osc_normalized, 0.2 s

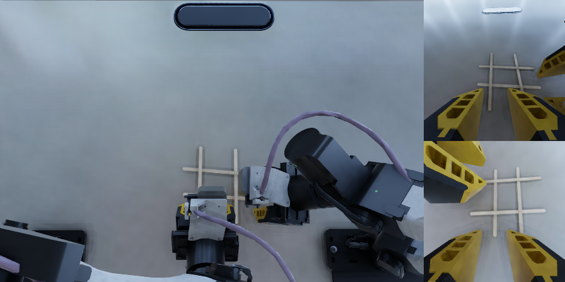R 88 -96 25, 1 60 -80, 100 -5 -2, 37. L 70 1 43, 80 1 -60, 0 -100 -1, 37. Camera -4 -2 699, 28 -1 -96, -1 -100 1

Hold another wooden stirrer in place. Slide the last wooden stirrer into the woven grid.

[0.002, 0.001, 0.002, 0.000, 0.000, 0.000, 0.19, 0.000, -0.004, 0.001, -0.001, 0.003, 0.001, 0.18]
